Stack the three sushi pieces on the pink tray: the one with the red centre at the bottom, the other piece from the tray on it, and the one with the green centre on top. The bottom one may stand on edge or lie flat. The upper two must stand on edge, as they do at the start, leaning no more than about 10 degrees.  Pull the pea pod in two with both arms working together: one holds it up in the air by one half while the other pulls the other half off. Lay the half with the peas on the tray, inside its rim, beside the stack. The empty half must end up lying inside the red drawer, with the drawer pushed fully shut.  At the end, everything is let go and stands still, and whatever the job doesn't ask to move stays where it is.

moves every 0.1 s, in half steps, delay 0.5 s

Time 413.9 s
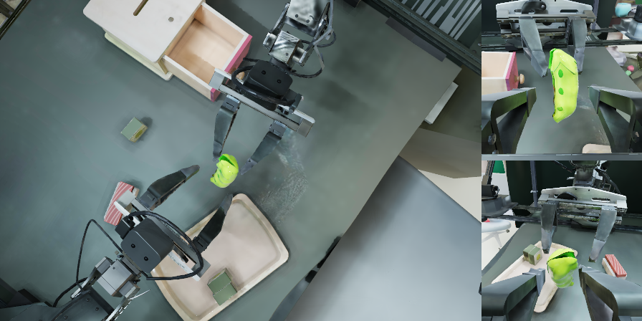C585 R493645264451529418586502449034 L489645258565526572426500567053

R506490498 L515512517
R506488498 L515510517498500501500
R506490498 L509508513
R506496498 L508510514
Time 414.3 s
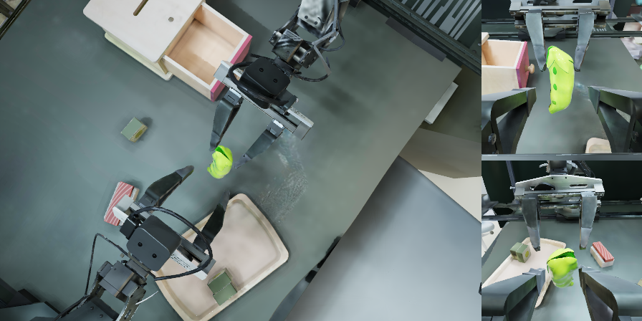C585 R492647266444532423581498441034 L488646259555533577419500558053

L509508516
L511508515
L507506513
L503506508
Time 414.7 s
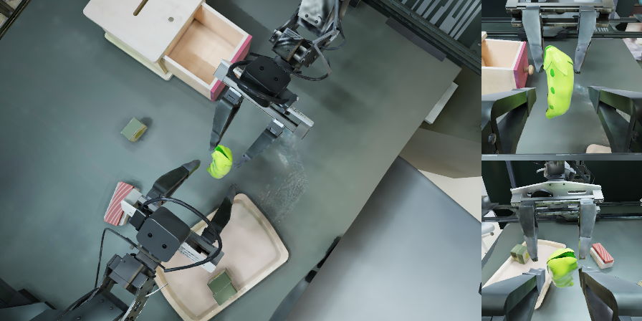C585 R492645266445531423581498441034 L490647261555534577419500558053

L502506506
L504504505
L504504505
L504502505
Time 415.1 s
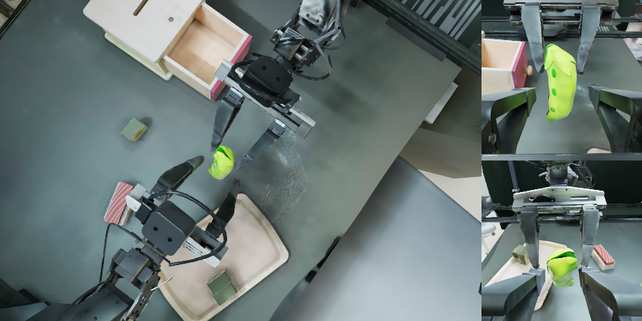C585 R492645266445530422581499442034 L491648262555534577419500558053

L500504503
L500504503
hold
hold
hold
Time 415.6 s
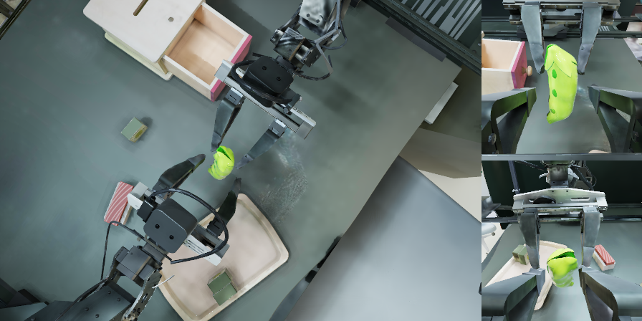C585 R493645266445530422581499442034 L492648263555534576419500558053

hold
hold
hold
L502500499500500500462
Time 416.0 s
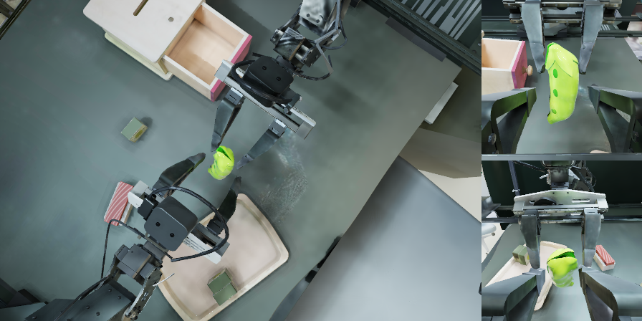C585 R493645266445530422581499442034 L492648263555534576419500558053

L500500500500500500462
L500498500500500500476
L500498500500500500485
L499500498500500500485
L500500500500500500485
L498500497
L495498494
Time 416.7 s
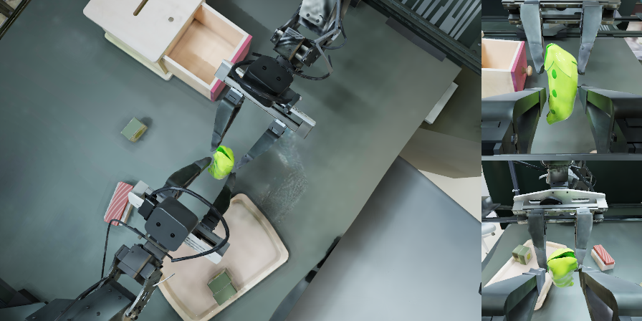C585 R492645266445530422581499442034 L492648263555534576419500558032

L486492481
L478486469
L466484450493502500490
L462488434488508504490
L474508433477516506490
L484526437468520511490
R499498506506498501490 L490536445463522514490
R500494510510494503490 L488540452461520518490
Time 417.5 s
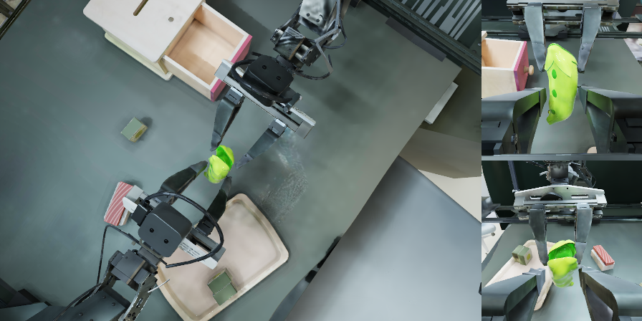C585 R492645266445530422581499442034 L488646260554535577418501557032

R495488524520488508490 L490536458464518521490
R487484537528484512490 L494528460465516520490
R486482545532482514490 L496522464469516525490
R487482544532482517490 L494522465469516529490
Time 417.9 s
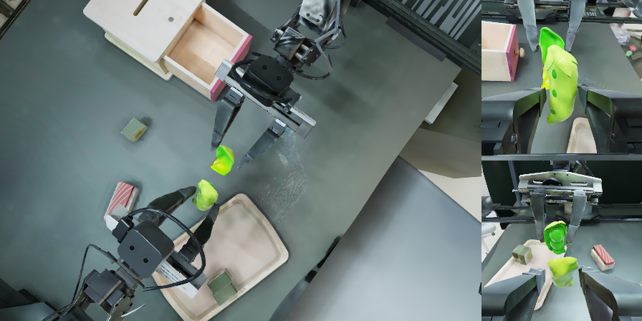C585 R493646266446531422582500443034 L486647250560549563424508565032

R489486543533480515490 L494522467475518533490
R490484541533480515490 L492526469473516534490
R485482541532480517490 L494524467473514534490
R486478535531480515490 L494524467474514536490
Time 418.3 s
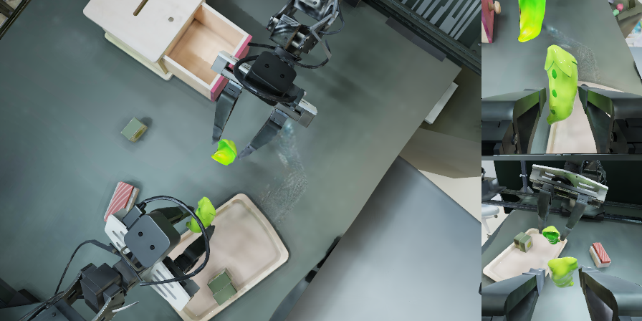C585 R493643271451540423587514453034 L484653242558569543429516569032

R485478533531480515490 L497524468477514536490
R485476531531480515490 L500524466478514538490
R485480531531480515490 L499522464481514538490
R482480530531480515490 L497524465482514540490
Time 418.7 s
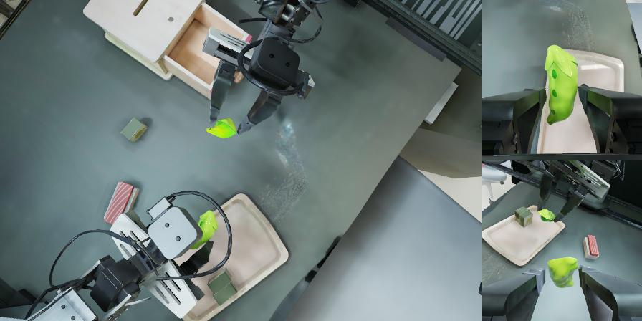C585 R492643278457552426590530469034 L483657237548583528433515573032

R484484529531480512490 L498526467485514541490
R484484529531480509490 L498530470488514541490
R484484529531480509490 L501538477493510527490
R484488529532480507490 L502544486496506515490
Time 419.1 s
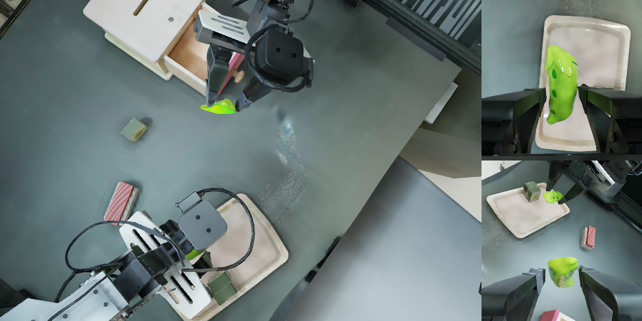C585 R492641285462563432590543490034 L482661232529595512434511575032

R485490528534480505490 L503530493499504508490
R486494525532480504490 L503514493
R487502527534480503490 L503502493
R487504527534478500490 L503500493
